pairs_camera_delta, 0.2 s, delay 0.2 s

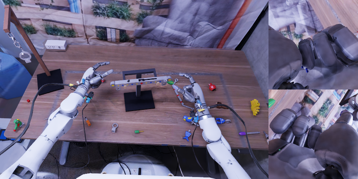R 219 -35 881, -88 -38 29, -48 66 -58, 78, tips -60 -120 242, -58 -215 240, -19 -135 143, 4 -133 146, 21 -137 140. L -124 -103 898, 96 -12 24, -27 -48 83, 82, tips -92 119 216, -96 220 214, -35 141 113, -14 141 109, 7 145 107. Camera 881, 0 -58 -81

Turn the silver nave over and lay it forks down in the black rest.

R: position x=+3 y=+30 z=-41 rotation rx=+12.1 ry=+9.1 rz=-8.9 grip=-13 thumb thumb_x=+2 thumb_y=-6 thumb_z=+0 index index_x=+3 index_y=+7 index_z=+1 | L: position x=+28 y=+1 z=-49 rotation rx=+2.3 ry=-10.4 rz=+13.8 grip=-13 thumb thumb_x=+2 thumb_y=+7 thumb_z=+1 index index_x=+3 index_y=-8 index_z=+2
